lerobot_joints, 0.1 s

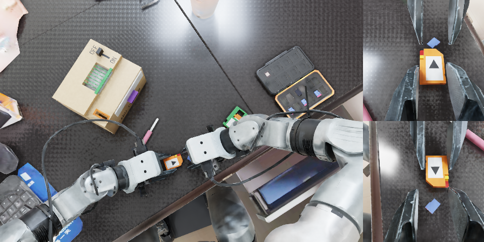R joints -50 -66 91 -2 41 -16 28, 194 -74 25, 1 77 -64, 100 -2 -1, 29. L joints -56 51 -92 -3 -44 -4 -21, 201 -31 20, -2 -85 -53, -100 2 1, 25. Camera 142 -47 720, 19 -6 -98, -35 -94 -1
{"right_j1.pos": -49.9, "right_j2.pos": -65.5, "right_j3.pos": 91.1, "right_j4.pos": -1.9, "right_j5.pos": 40.9, "right_j6.pos": -15.7, "right_j7.pos": 27.8, "right_grip.pos": 35, "left_j1.pos": -55.6, "left_j2.pos": 50.6, "left_j3.pos": -91.5, "left_j4.pos": -2.8, "left_j5.pos": -44.4, "left_j6.pos": -4.5, "left_j7.pos": -20.9, "left_grip.pos": 31}

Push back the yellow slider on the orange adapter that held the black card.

{"right_j1.pos": -50.1, "right_j2.pos": -65.2, "right_j3.pos": 91.1, "right_j4.pos": -2.3, "right_j5.pos": 40.8, "right_j6.pos": -15.1, "right_j7.pos": 27.5, "right_grip.pos": 36, "left_j1.pos": -55.6, "left_j2.pos": 50.6, "left_j3.pos": -91.5, "left_j4.pos": -2.8, "left_j5.pos": -44.4, "left_j6.pos": -4.5, "left_j7.pos": -20.9, "left_grip.pos": 0}
